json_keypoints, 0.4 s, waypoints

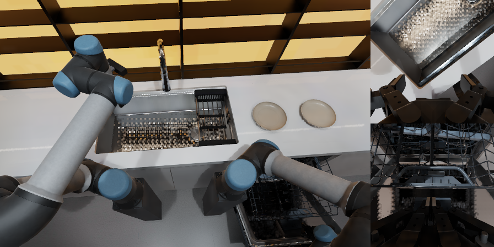R -201 -660 -199, 53 0 -85, 0 -100 0, 1. L 334 256 316, -1 3 -100, -65 -76 -1, 85. Camera -197 -16 1027, 48 -3 -87, -7 -100 0
{"right": {"points": [-264.4, -660.7, -96.8, -200.8, -649.7, -198.5, -200.7, -670.8, -198.5]}, "left": {"points": [334.6, 253.1, 436.1, 299.6, 216.2, 315.4, 367.5, 296.2, 316.9]}}

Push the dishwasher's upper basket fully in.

{"right": {"points": [-268.4, -661.3, -124.5, -197.1, -651.2, -221.0, -197.1, -671.2, -221.0]}}
